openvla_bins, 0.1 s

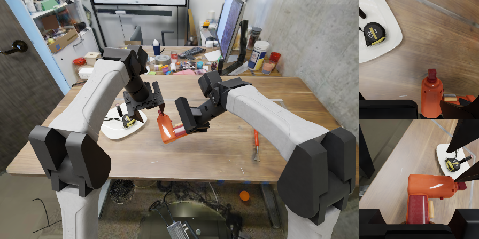R 36 32 631, -64 45 62, -32 -89 32, 37. L -99 -9 612, 16 39 91, 94 -34 -1, 74. Camera 623, 0 -69 -72

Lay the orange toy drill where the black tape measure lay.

128 128 128 128 128 128 0 130 128 129 127 129 128 255
